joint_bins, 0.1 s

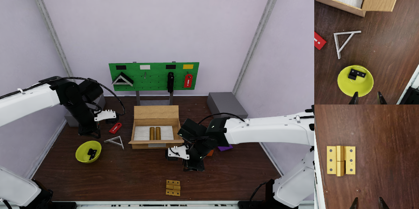R joints 59 89 56 -41 -9 -25, 145 -117 78, 0 30 -95, 100 -8 -3, 25. L joints -31 83 77 -75 6 39, 228 243 188, 8 -16 -98, -95 -32 -2, 24. Camera -162 2 664, 77 0 -63, 0 -100 0

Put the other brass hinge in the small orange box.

137 129 128 131 130 136 67 128 128 128 128 128 128 65
